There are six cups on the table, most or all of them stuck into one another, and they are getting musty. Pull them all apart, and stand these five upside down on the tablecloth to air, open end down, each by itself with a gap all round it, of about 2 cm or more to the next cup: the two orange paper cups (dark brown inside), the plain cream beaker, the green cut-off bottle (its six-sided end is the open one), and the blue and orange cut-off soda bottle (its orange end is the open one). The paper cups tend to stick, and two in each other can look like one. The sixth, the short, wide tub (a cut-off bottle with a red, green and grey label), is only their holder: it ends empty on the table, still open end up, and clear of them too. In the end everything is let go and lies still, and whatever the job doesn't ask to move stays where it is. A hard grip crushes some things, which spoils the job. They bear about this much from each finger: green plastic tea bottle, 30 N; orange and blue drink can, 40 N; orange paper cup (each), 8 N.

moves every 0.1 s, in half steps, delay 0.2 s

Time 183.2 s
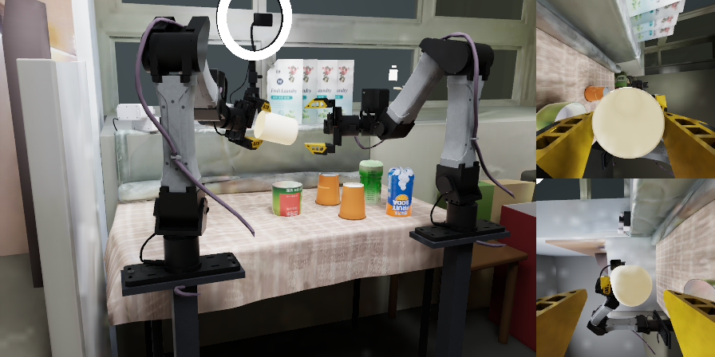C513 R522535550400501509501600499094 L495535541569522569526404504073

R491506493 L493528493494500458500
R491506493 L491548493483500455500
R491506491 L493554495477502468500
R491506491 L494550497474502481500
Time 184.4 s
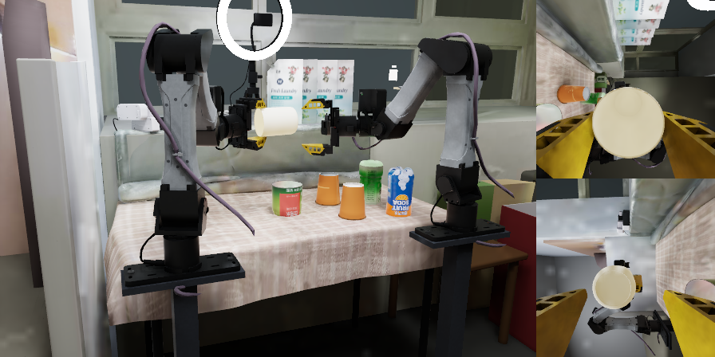C513 R520536550400502509501600498094 L494532540571499571499400499073

L494532497492502501500
L494532497492502501500
L494532497492502501500
L494532497492502501500
L496528498492502501500
L500516498
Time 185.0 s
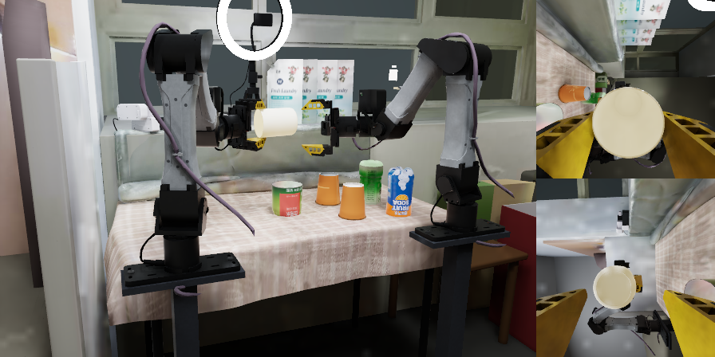C513 R520536550400502509502600498094 L494534540571500571499400500073

L500506498
L500504498
L500504498
L500504500
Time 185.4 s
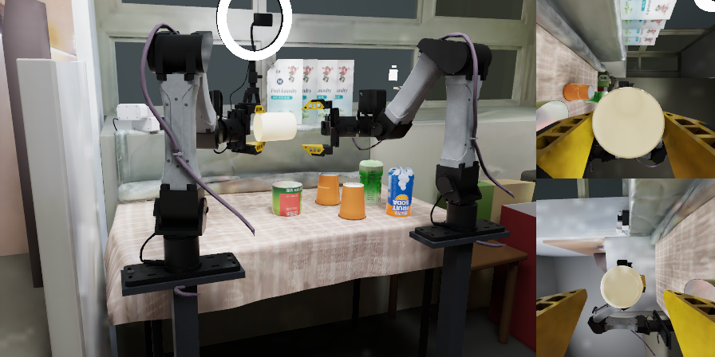C513 R520536550400502509502600498094 L494536540571501570499400502073

L500506500
L500504500
L500504500
L500504500
L500504500
R481498492 L500504500
R462496486 L500504500
R440492480500498500500
R430486485
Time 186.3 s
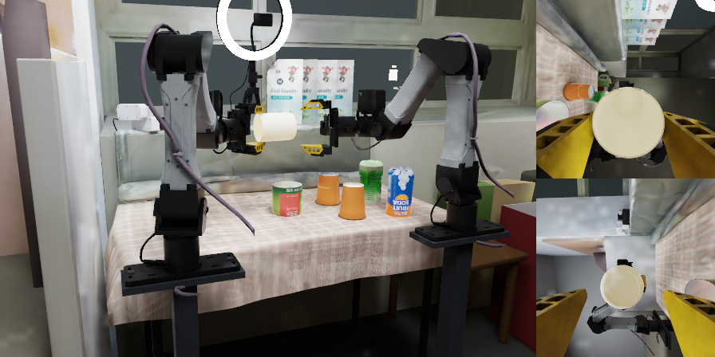C513 R519536548400502508502600498094 L494536540571501570499400503073

R441486492
R456490499498504500500
R477492508498506500500
R489494511
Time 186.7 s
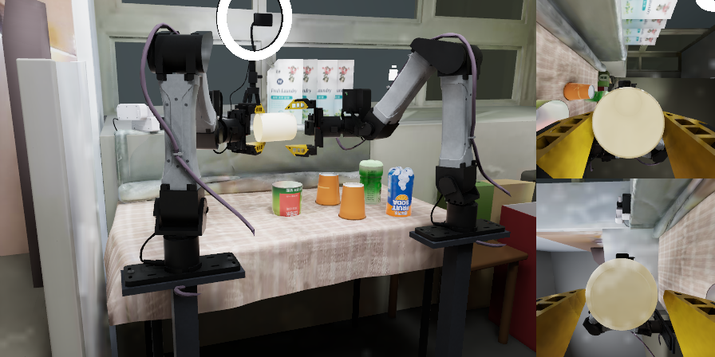C513 R508535543400502504502600499094 L494536540571501570499400503073

R495494511
R497494508
R497494506498502500474
R497494506498502500474
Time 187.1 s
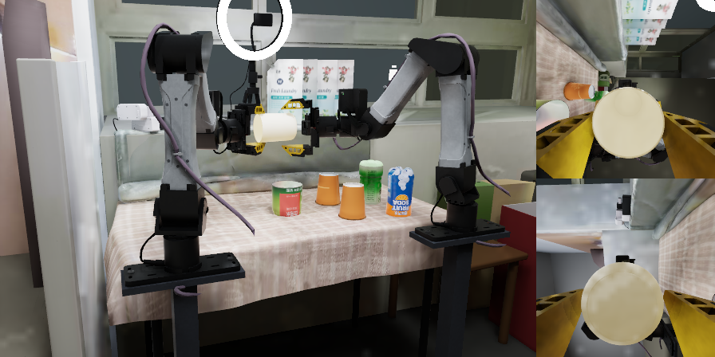C513 R506535544400502506502600499094 L494536540571502570500400503073

R497494506498502500488
R497494506
R497494506
R497494506
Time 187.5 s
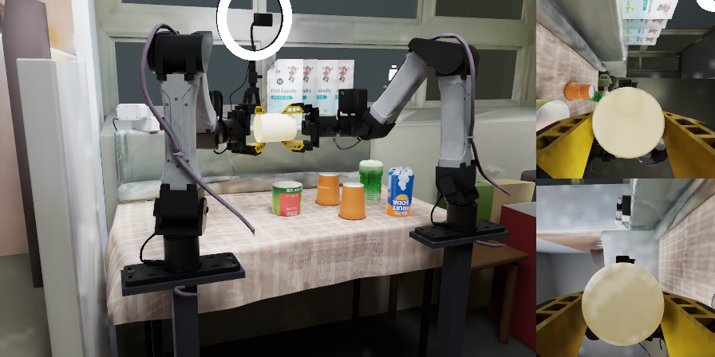C513 R506535544400502506502600499070 L494536540571502570500400503073

R497494506 L500500500502500500521
R498494504 L500500500502500502521
R500494502 L502500500502500502512
hold
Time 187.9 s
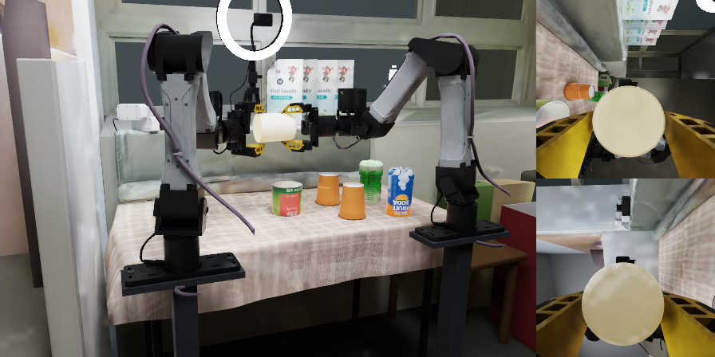C513 R506535544400502507502600499070 L493536540571502570499400503086

R500496500
R500496500
R510500497 L481488488504500500500
R520504496498500500500 L461478478506500499500
R525512489499500494500 L439480470
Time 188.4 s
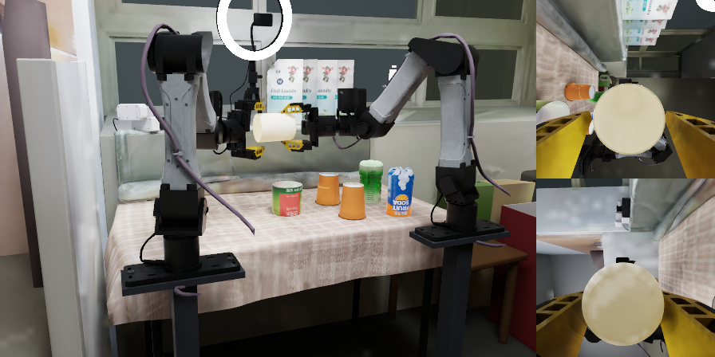C513 R506535544400502507502600499070 L493537540571502570500400503092

R530520479499500490500 L430474465508502499500
R533522472503500488500 L432478463506506499500
R519524454512498481500 L436484462504508500500
R504532437517498472500 L438486462502508500500
